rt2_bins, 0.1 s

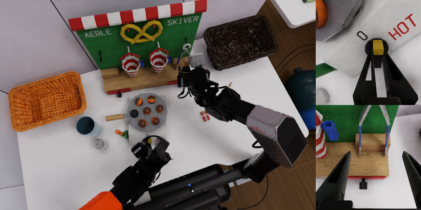R 448 -199 148, 87 -14 -47, -16 -99 0, 66. L 231 53 33, 61 -20 -77, -74 -50 -46, 11. Camera 158 28 845, 26 -9 -96, -33 -95 0

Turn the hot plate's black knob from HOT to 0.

0 128 128 128 128 128 128 75 128 128 128 119 131 138 255
